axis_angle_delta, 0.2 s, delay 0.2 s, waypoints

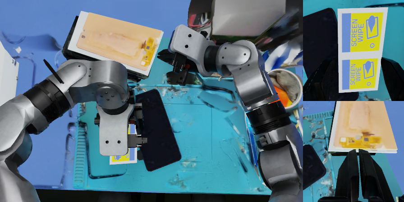R 356 -4 78, 24 81 -53, 96 -29 -1, 2. L 200 75 55, -39 -4 -92, -3 100 -4, 54. Camera 148 -3 704, 18 3 -98, 0 -100 -3

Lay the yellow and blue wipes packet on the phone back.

right position: 0.0 0.0 0.0; rotation: -0.34 0.14 -0.93 0.3; gripper: 0.1
left position: 2.0 -5.8 -0.4; rotation: 0.02 0.56 0.83 21.4; gripper: 4.8
